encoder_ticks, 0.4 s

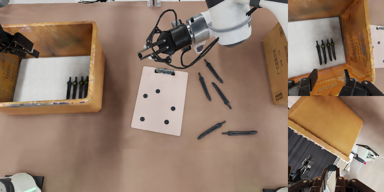R joints 18 34 15 -96 79 113 20, 490 30 267, -33 91 -26, -74 -42 -53, 20. L joints 0 -19 -9 -134 -20 118 6, 450 394 327, 3 -29 -96, -10 -95 28, 56. Camera 134 -24 853, 33 7 -94, 4 -100 -6
2256,2438,2218,952,2943,3333,2275,20,2044,1835,1946,520,1817,3392,2120,56

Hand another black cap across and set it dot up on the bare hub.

2163,2577,2310,1024,3113,3102,2014,0,1944,1912,2026,559,1405,3371,2529,56
